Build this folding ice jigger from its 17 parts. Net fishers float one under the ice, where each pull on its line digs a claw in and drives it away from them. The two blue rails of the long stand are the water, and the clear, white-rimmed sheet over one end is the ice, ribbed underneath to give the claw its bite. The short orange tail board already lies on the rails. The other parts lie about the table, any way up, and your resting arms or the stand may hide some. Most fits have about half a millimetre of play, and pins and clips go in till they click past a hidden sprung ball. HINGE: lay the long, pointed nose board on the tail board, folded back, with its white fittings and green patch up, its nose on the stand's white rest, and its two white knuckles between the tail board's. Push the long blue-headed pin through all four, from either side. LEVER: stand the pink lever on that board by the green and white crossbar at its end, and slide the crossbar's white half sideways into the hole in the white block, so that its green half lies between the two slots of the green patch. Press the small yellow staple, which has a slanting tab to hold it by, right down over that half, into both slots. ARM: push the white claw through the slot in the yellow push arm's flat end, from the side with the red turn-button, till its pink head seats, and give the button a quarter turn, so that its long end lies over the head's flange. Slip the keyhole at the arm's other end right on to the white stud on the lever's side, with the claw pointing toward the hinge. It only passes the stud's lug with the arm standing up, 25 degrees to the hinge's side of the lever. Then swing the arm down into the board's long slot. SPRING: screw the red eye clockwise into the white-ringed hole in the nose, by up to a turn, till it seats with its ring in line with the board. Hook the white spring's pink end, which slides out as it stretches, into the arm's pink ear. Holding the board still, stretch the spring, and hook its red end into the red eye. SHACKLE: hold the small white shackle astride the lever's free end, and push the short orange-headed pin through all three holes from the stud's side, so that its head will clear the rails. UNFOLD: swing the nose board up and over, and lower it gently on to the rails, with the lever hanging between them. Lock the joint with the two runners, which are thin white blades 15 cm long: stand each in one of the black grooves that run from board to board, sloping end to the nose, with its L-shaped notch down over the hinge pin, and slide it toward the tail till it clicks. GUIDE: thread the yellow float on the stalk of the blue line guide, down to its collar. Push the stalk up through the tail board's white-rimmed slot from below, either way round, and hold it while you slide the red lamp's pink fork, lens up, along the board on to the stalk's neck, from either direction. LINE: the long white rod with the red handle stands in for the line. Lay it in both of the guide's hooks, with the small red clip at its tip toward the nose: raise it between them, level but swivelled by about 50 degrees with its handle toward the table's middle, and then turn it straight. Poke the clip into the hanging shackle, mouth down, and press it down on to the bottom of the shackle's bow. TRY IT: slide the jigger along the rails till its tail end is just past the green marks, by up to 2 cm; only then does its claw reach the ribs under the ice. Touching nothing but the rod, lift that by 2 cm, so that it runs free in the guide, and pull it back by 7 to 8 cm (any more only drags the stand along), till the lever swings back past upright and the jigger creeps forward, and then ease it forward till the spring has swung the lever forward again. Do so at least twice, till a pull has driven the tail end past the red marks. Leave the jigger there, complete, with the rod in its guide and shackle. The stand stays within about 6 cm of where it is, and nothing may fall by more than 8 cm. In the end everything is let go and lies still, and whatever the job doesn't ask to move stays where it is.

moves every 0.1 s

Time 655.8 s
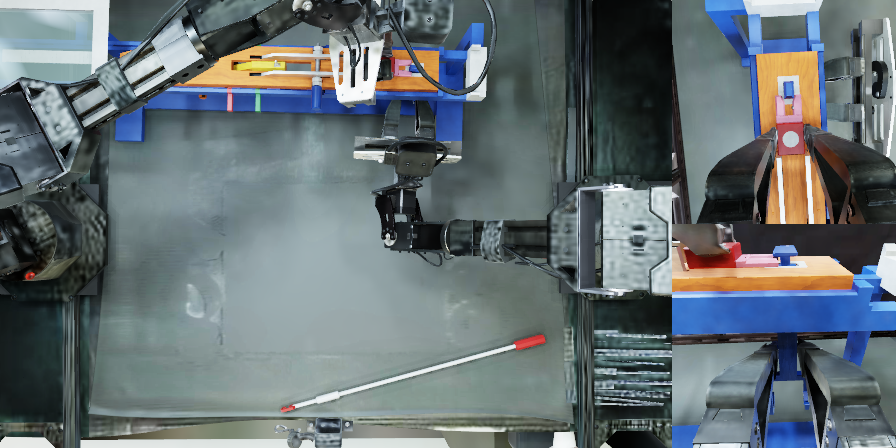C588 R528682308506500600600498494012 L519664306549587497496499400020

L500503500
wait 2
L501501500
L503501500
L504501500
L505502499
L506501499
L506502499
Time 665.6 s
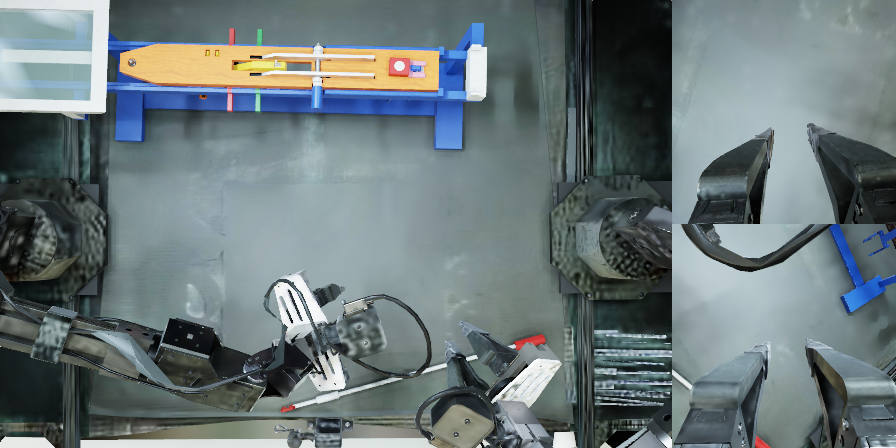C588 R538661221464573558546460579026 L506681227550582528536509407026

R497494495498499502500 L514523467503502495500
R498495496 L515523466503503495500
R498497497 L516523466502503495500
R499498498 L516523467502504495500
L517523468502504495500
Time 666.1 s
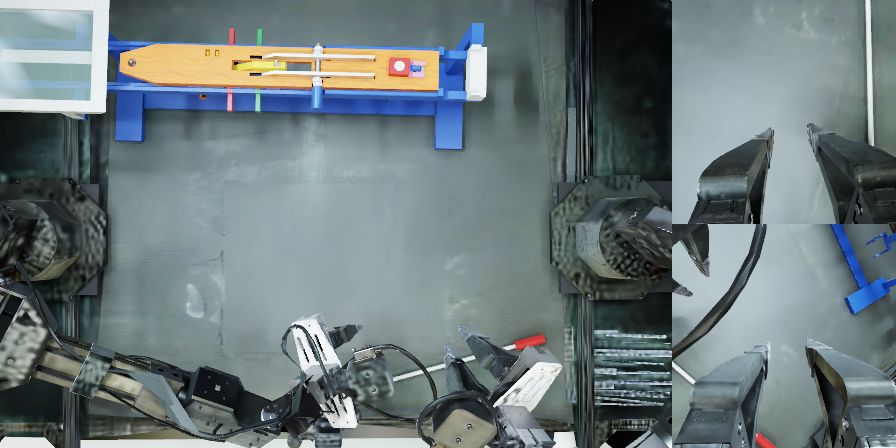C588 R538660220463574557546462580026 L513689212558577526535506406026

L519523467501504495500
L519523467501504496500
L521522469501505496500
L522522470500505496500
L522520474500505496500
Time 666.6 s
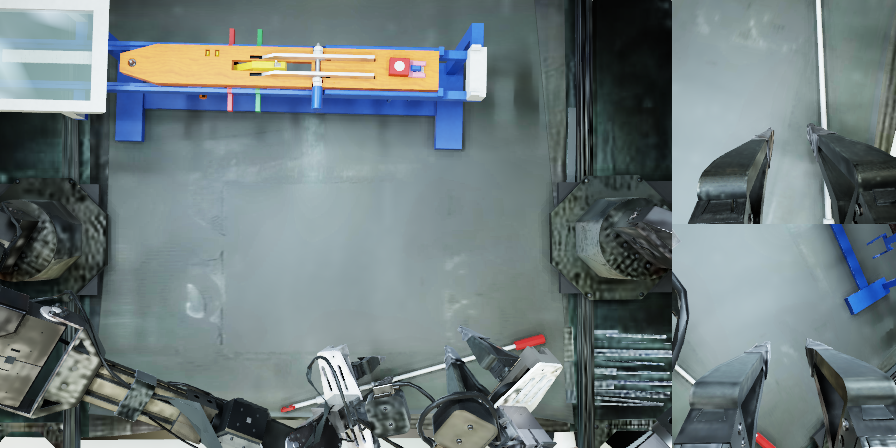C588 R538660220463574557546462580026 L522697199565573522531501405026

L515516481500503497500
L514515488501503498500
L513515492502503499500
L513515494
L512513497502502499500
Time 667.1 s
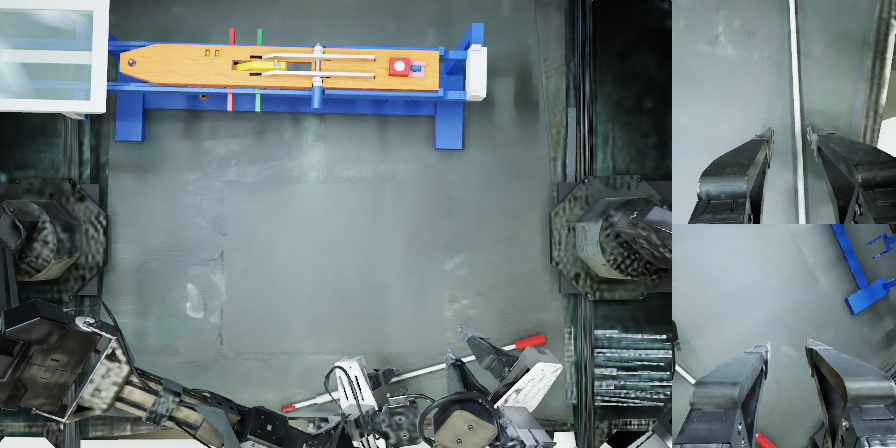C588 R538660220463574557546462580026 L528701194567572519528499404026

L510512498
L509511499
L509509501
L508511502
L508510502502501500500
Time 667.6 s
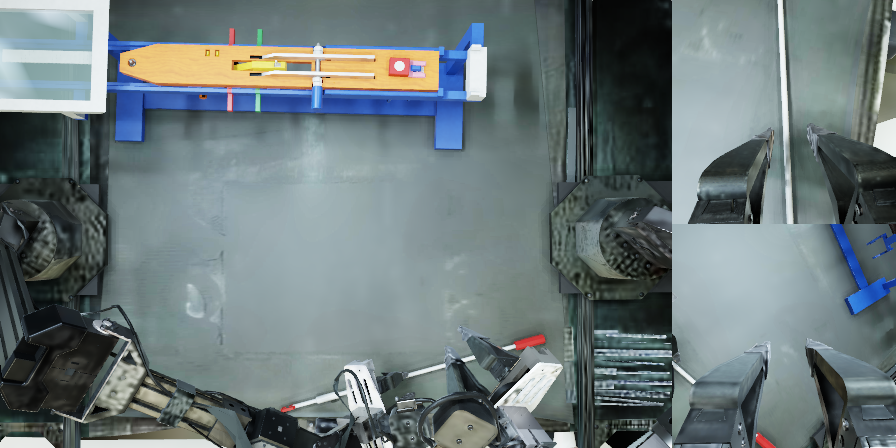C588 R538660220463574557546462580026 L531704191568571518527498404026

L507509502
L505507504
L503505505
L502505506
L502505507
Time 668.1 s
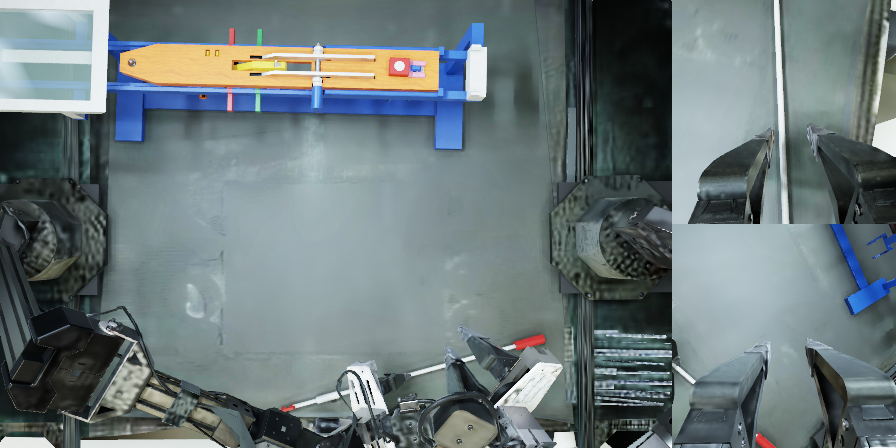C588 R538660220463574557546462580026 L532705191568571517527498404026

L502504506
L502503506
L501503504
L501502502
L500501500
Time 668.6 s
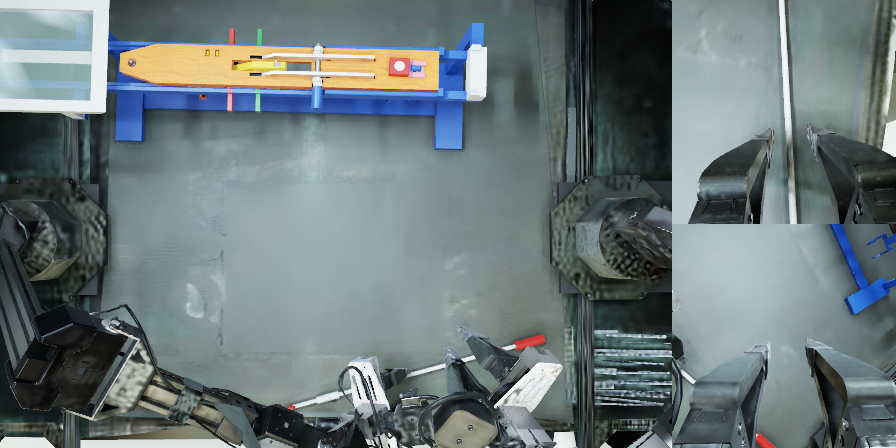C588 R538660220463574557546462580026 L533706192568571519527500404026

hold
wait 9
L505505502
L510509503
L512511504
L511510505
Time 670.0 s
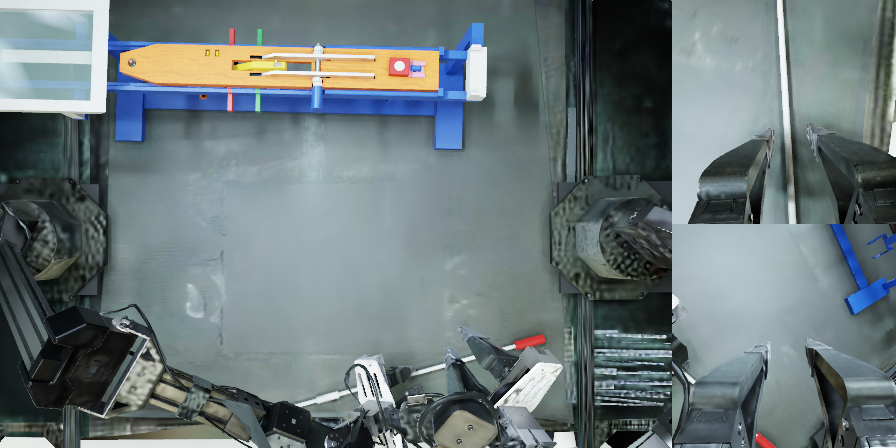C588 R538660220463574557546462580026 L535709193568571519526500403026

L509507504
L508506503
L508506502
L505505502
L505505503
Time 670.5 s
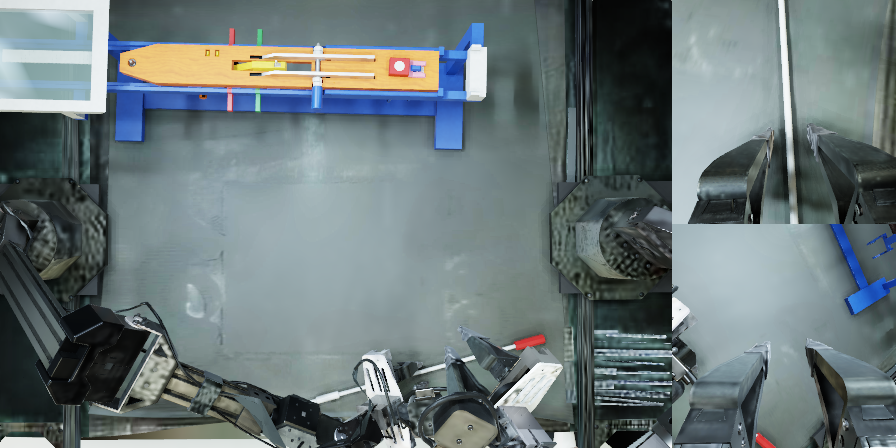C588 R538660220463574557546462580026 L538711194568571519526500404026

L507504503
L505504502
L503502503
L502500501
hold
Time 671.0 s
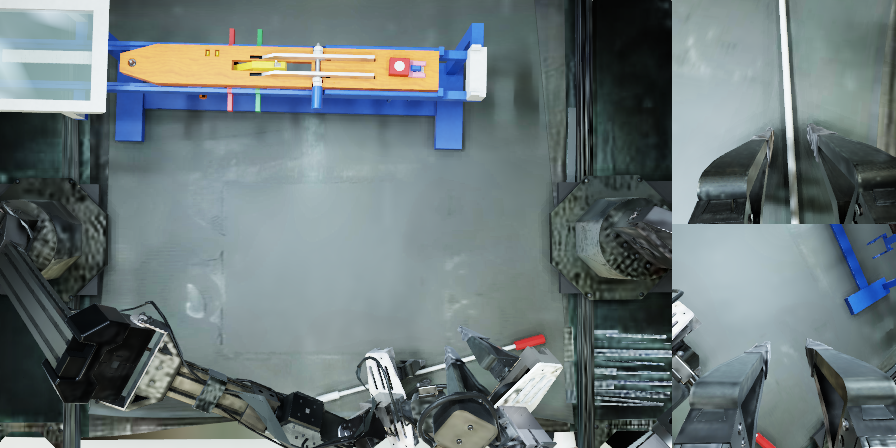C588 R538660220463574557546462580026 L539712194568571519526500404026

hold
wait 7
L500501500
L500502501
L499503500
L499504500
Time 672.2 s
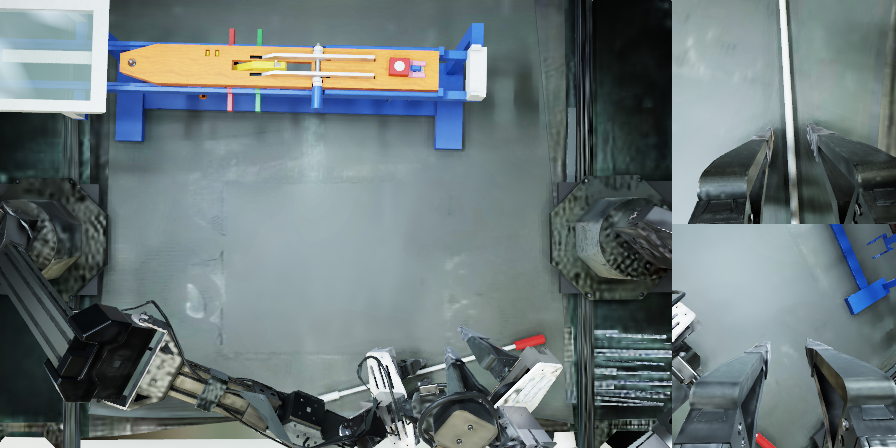C588 R538660220463574557546462580026 L540712194568571519526500404026

L499503500
L500503501
L499504500
L499504500
L499504501
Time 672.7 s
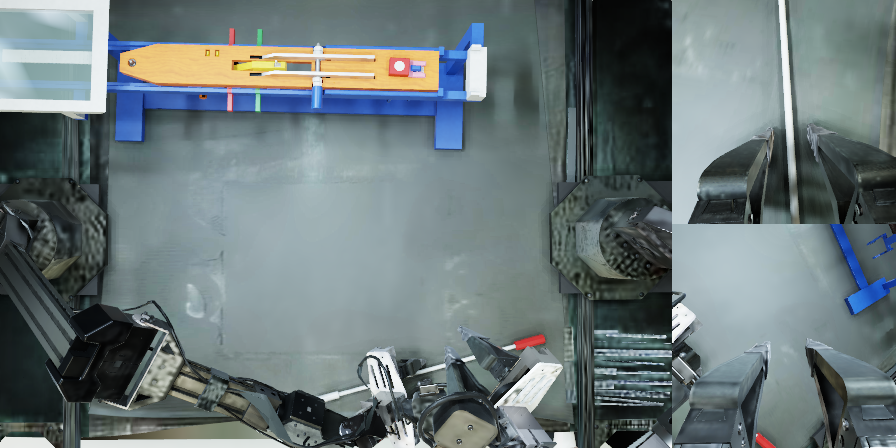C588 R538660220463574557546462580026 L540713194568571518526500403026

L499505501
L499504501
L499503501
L499503502
L499503501
L499503501
L499503500
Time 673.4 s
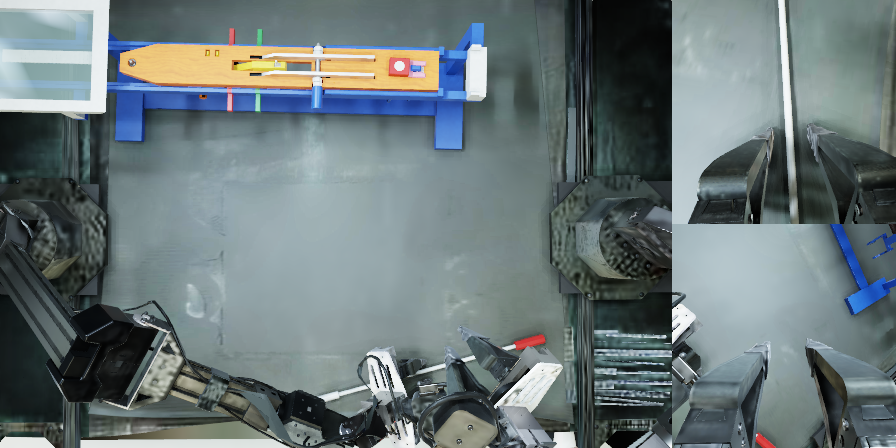C588 R538660220463574557546462580026 L540713194569570518526500404026

L499503502
L498503501
L499502500
L500500500
L500500500
hold
L500499500
L500498500
L500497500
L501496500
L500496499
L501496500
L501496499500500499474
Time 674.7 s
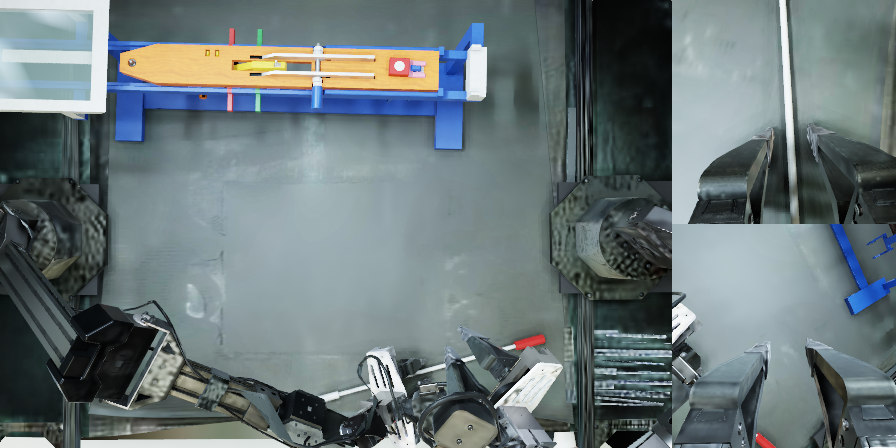C588 R538660220463574557546462580026 L540713195568571519527500404019

L502496500500500499474
L501495498500501499488
L501496498
L501495498
L501495498
L501496498
L501496498
L501496499
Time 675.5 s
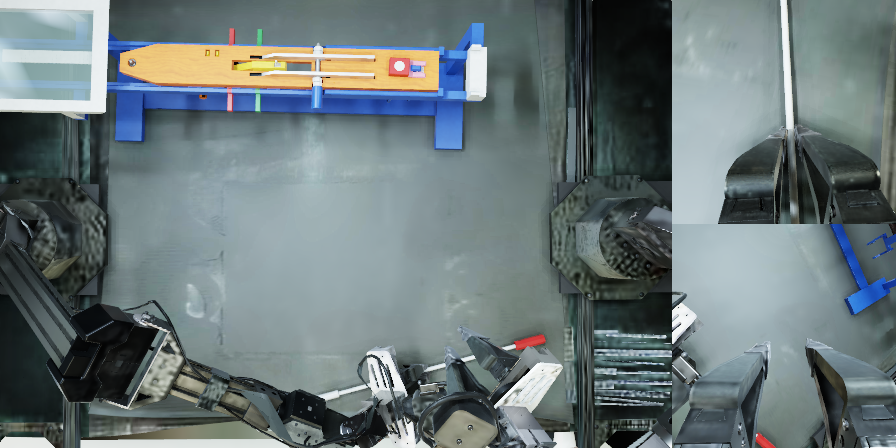C588 R538660220463574557546462580026 L540713195568571519527500404005

L501497498
L501497499
L500498500
L501496500
L500498500
L500497500
L500496499
L500498500
hold
L500498499
hold
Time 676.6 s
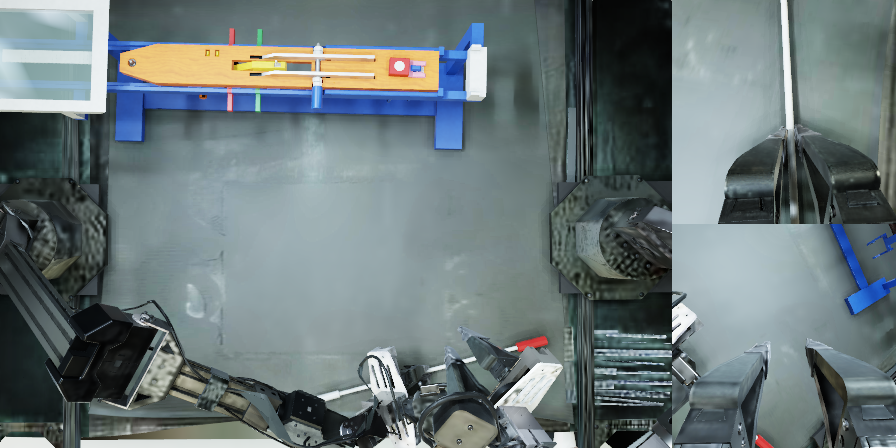C588 R538660220463574557546462580026 L540712195569570519526500403005

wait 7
L498486501
L496471503
L495465504
L483473507501500501496
L471484511501500503496
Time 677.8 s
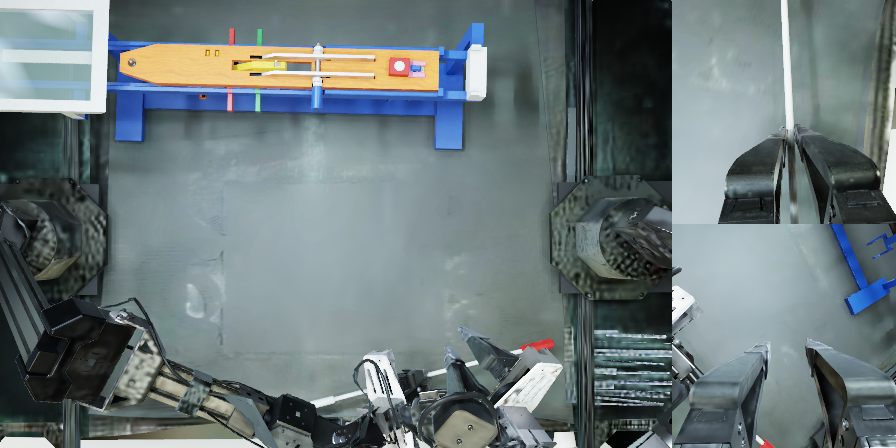C588 R538660220463574557546462580026 L537701197568571519526500404005

L470490510501500504496
L467491507500500504496
L462496507500500506496
L458495505500500507496
L471499503500500506496
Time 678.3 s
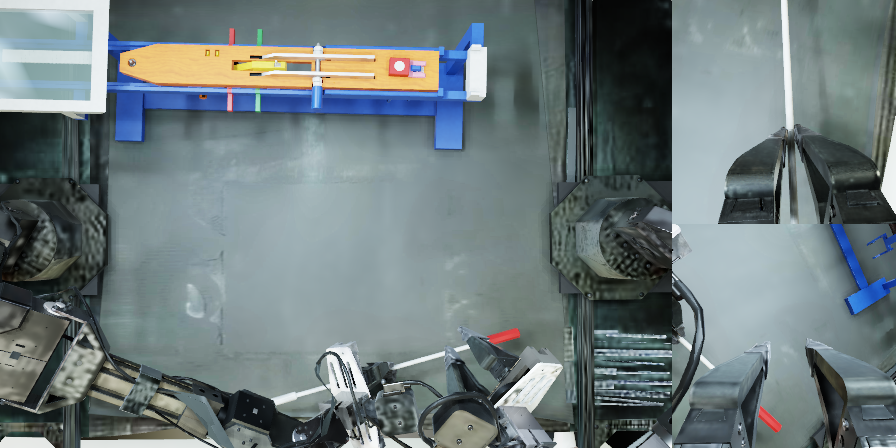C588 R538660220463574557546462580026 L523695200564575519527501404005

L471498504500501506496
L466497507500501508496
L460493509500501509496
L471498506500501507496
L471499506500502507496
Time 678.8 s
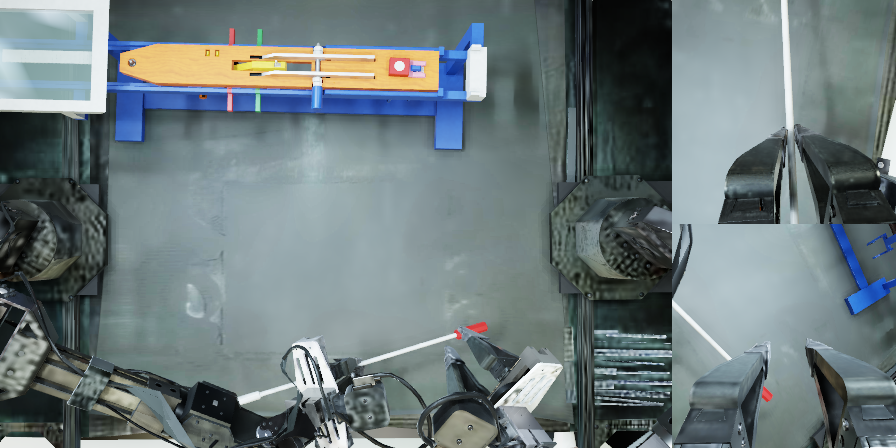C588 R538660220463574557546462580026 L511690203558580517526502404005

L466498507499503509496
L461495510499503510496
L473498507499502507496
L474498509498503508496
L469498512497504510496
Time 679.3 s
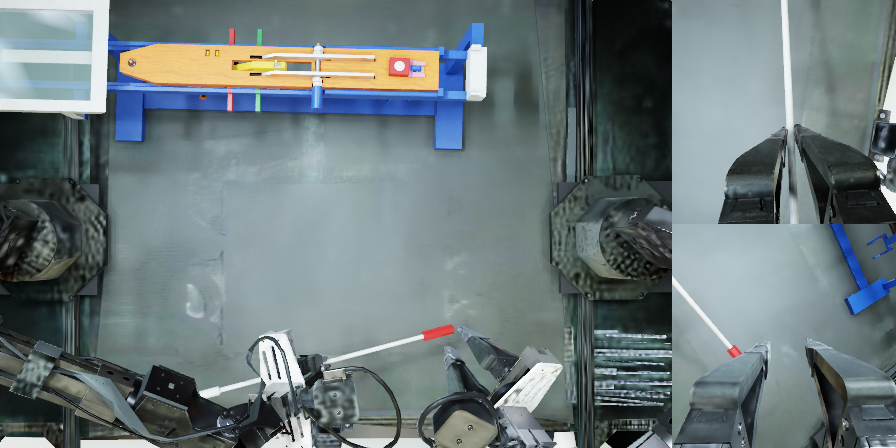C588 R538660220463574557546462580026 L497684206550586511520501402005

L465492516496504511496
L476499513498501508496
R490506490500500500509 L478498514497503508496
R480513481500500500509 L475496515495506509496
R473517474499500501505 L472491518493507510496
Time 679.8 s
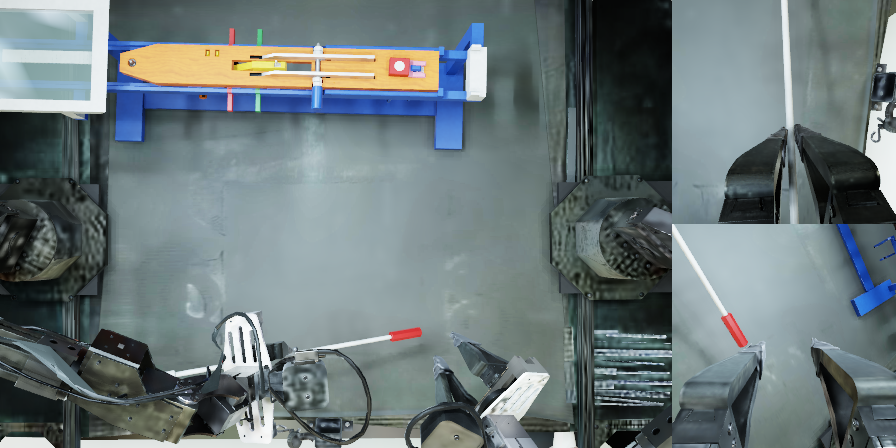C588 R534662215463574557545461580034 L485676211542591500511495401005

R480512482 L480497514495503508496
R480512482 L484498512494504507496
R476513478 L485496512493507506496
R472516475 L486491516491508506496
R479511483 L490498512494505506496
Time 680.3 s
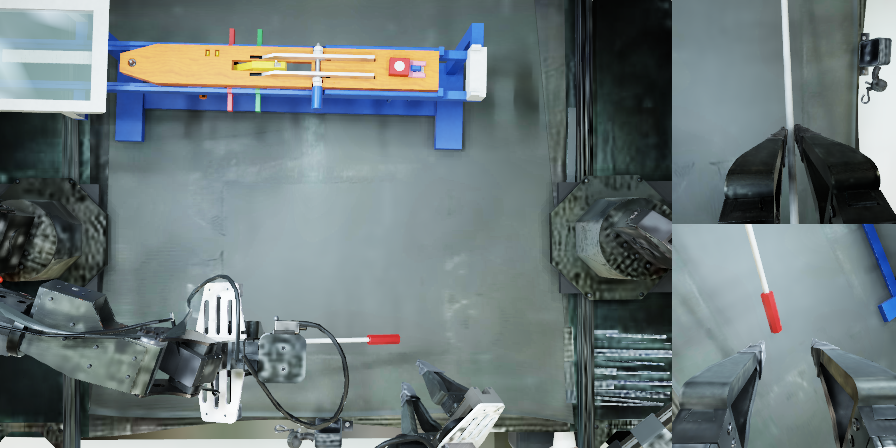C588 R525669205462574556545462581034 L477668217537592486500485401005

R489505493 L493497512492506505496
R495499499 L495495511491509504496
R497499501 L498493513490508503496
R497498501 L503496511492506503496
R497499502 L507498507493505502496
